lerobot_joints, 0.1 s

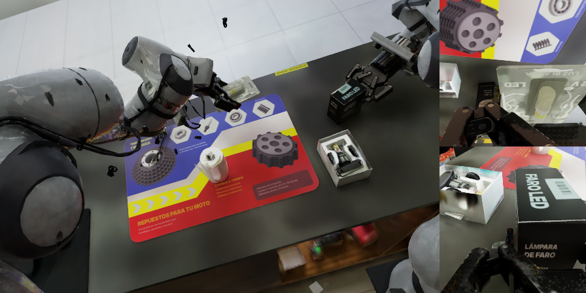R joints -23 60 -6 -74 44 75 26, 544 -405 61, -31 88 -37, 94 33 0, 63. L joints -9 24 -20 -111 -41 148 85, 590 -46 187, 10 -56 -82, 99 17 0, 82. Camera 0 0 876, 54 4 -84, -23 -95 -19
{"right_j1.pos": -22.8, "right_j2.pos": 59.6, "right_j3.pos": -5.9, "right_j4.pos": -73.9, "right_j5.pos": 44.2, "right_j6.pos": 74.7, "right_j7.pos": 26.5, "right_grip.pos": 71, "left_j1.pos": -8.7, "left_j2.pos": 23.6, "left_j3.pos": -20.0, "left_j4.pos": -111.2, "left_j5.pos": -41.0, "left_j6.pos": 148.1, "left_j7.pos": 84.9, "left_grip.pos": 94}

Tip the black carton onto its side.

{"right_j1.pos": -22.8, "right_j2.pos": 59.9, "right_j3.pos": -5.8, "right_j4.pos": -73.6, "right_j5.pos": 44.3, "right_j6.pos": 74.6, "right_j7.pos": 26.8, "right_grip.pos": 71, "left_j1.pos": -8.7, "left_j2.pos": 23.6, "left_j3.pos": -20.0, "left_j4.pos": -111.2, "left_j5.pos": -41.0, "left_j6.pos": 148.1, "left_j7.pos": 84.9, "left_grip.pos": 93}
